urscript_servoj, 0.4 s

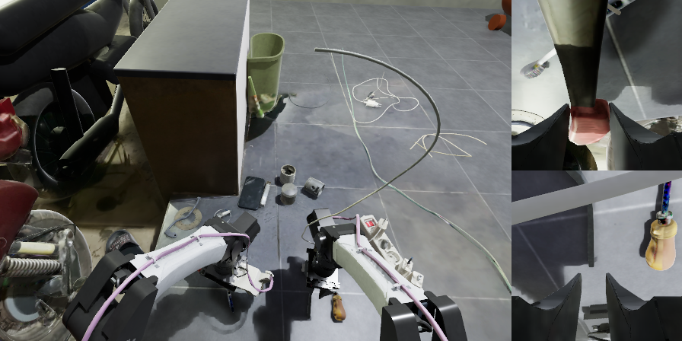R joints 11 86 54 -56 1 21, 211 -178 71, 4 -1 -100, -17 -99 0, 22. L joints -36 97 63 -56 -7 76, 261 108 70, 8 9 -99, -93 37 -4, 36. Camera -44 -3 821, 68 0 -74, 3 -100 3
servoj([0.1928, 1.4983, 0.9439, -0.9799, 0.0166, 0.3677]) # right
rq_move(190) # right
servoj([-0.6318, 1.6926, 1.1080, -0.9776, -0.1198, 1.3197]) # left
rq_move(150) # left

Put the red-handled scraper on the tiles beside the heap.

rq_move(188) # right
servoj([-0.6851, 1.8506, 1.2785, -1.0581, -0.1023, 0.8395]) # left
rq_move(255) # left
